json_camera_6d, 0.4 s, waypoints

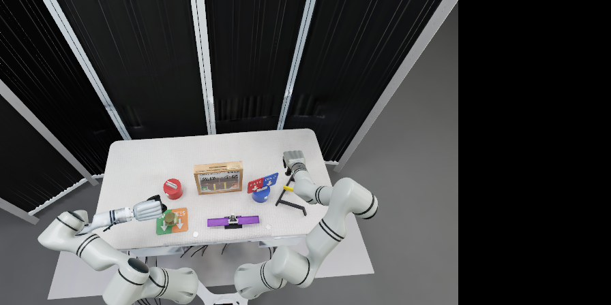R 254 79 1159, -32 58 75, -5 -80 60, 23, tips -16 97 108, -32 118 133, -29 87 77, -41 86 60, -60 81 54. L -308 222 1142, 9 4 100, 99 10 -9, 0, tips 12 98 100, 39 103 132, 36 84 80, 49 85 63, 64 81 53. Camera 1233, -1 -55 -83
{"right": {"position": [0.254, 0.079, 1.159], "rotation": [-0.947, -0.153, -0.282, -0.049, -0.800, 0.598], "gripper": 0.023, "thumb": [-0.016, 0.097, 0.108], "index": [-0.032, 0.118, 0.133], "middle": [-0.029, 0.087, 0.077], "ring": [-0.041, 0.086, 0.060], "little": [-0.060, 0.081, 0.054]}, "left": {"position": [-0.308, 0.222, 1.142], "rotation": [0.103, -0.994, 0.031, 0.991, 0.100, -0.089], "gripper": 0.000, "thumb": [0.012, 0.098, 0.100], "index": [0.039, 0.103, 0.132], "middle": [0.036, 0.084, 0.080], "ring": [0.049, 0.085, 0.063], "little": [0.064, 0.081, 0.053]}}

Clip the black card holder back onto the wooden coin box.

{"right": {"position": [0.304, 0.144, 1.241], "rotation": [-0.900, -0.432, 0.064, 0.399, -0.755, 0.520], "gripper": 0.028, "thumb": [-0.016, 0.097, 0.108], "index": [-0.032, 0.118, 0.133], "middle": [-0.029, 0.087, 0.077], "ring": [-0.041, 0.086, 0.060], "little": [-0.060, 0.081, 0.055]}, "left": {"position": [-0.308, 0.222, 1.142], "rotation": [0.103, -0.994, 0.030, 0.991, 0.100, -0.089], "gripper": 0.000, "thumb": [0.013, 0.098, 0.101], "index": [0.039, 0.102, 0.131], "middle": [0.036, 0.084, 0.080], "ring": [0.049, 0.085, 0.063], "little": [0.064, 0.081, 0.053]}}
